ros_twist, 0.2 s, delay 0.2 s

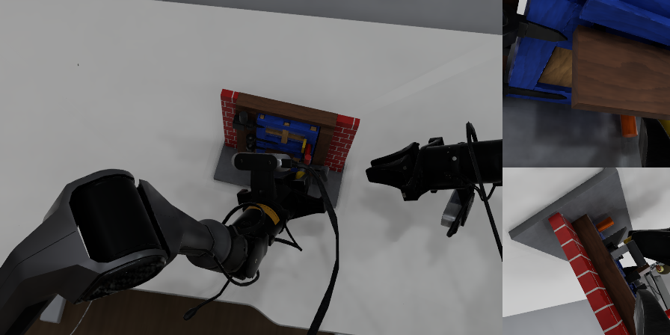R 348 -166 127, 7 80 -60, -80 40 44, 16. L 344 -50 60, 74 -36 -57, -12 -90 42, 16. Camera 5 -17 886, 39 5 -92, 13 -99 0

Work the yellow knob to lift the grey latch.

right_twist: {linear: {x: 0.000, y: 0.000, z: 0.000}, angular: {x: 0.00, y: 0.00, z: 0.00}}
right_gripper: {position: 0.016}
left_twist: {linear: {x: 0.003, y: -0.002, z: 0.004}, angular: {x: 0.59, y: -0.06, z: 0.01}}
left_gripper: {position: 0.000}
